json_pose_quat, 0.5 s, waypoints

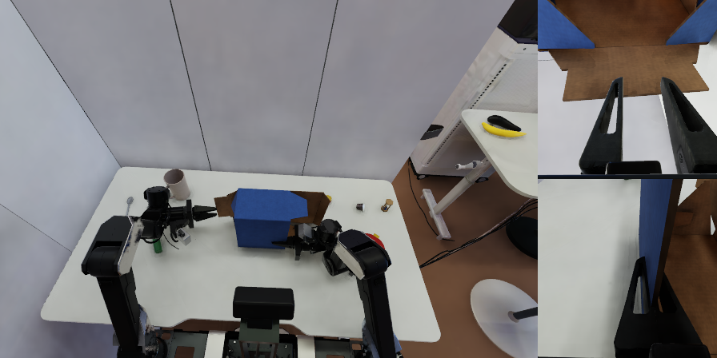R 315 -31 57, -1 100 -6, 100 1 0, 2. L 388 189 105, 24 -96 -12, -3 12 -99, 31. Camera -45 -3 853, 62 1 -78, 5 -100 3
{"right": {"position": [0.315, -0.031, 0.057], "rotation": [0.487, -0.511, -0.518, -0.483], "gripper": 0.002}, "left": {"position": [0.388, 0.189, 0.105], "rotation": [0.081, -0.094, 0.743, -0.658], "gripper": 0.031}}

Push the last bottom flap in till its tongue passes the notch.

{"right": {"position": [0.318, -0.031, 0.055], "rotation": [0.483, -0.513, -0.517, -0.486], "gripper": 0.000}, "left": {"position": [0.428, 0.194, 0.107], "rotation": [0.091, -0.111, 0.745, -0.652], "gripper": 0.030}}
